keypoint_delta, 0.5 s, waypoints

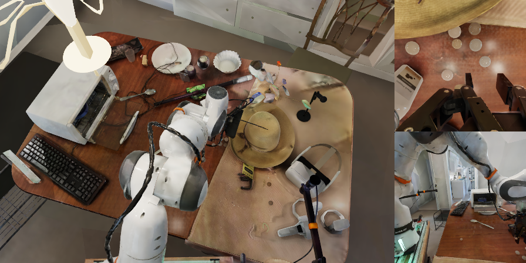R 60 1177 563, 1 100 -2, -36 -2 -93, 36. Camera 1251, -1 89 45, 100 1 0

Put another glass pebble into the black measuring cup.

R503512479486499502509501505
